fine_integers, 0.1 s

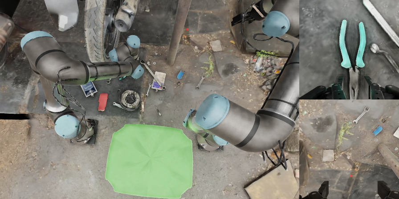R 510 -452 458, 43 13 -90, -27 96 1, 88. L 493 137 24, 4 16 -99, 73 67 14, 41. Camera -150 -22 1049, 36 1 -93, 4 -100 1
51016,-45154,45828,-3592,26611,1021,8759,49325,13740,2365,-12404,-28487,-2480,4132

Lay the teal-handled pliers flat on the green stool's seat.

51012,-45150,45825,-3592,26611,1023,8760,49259,13971,1594,-12401,-28479,-2484,91
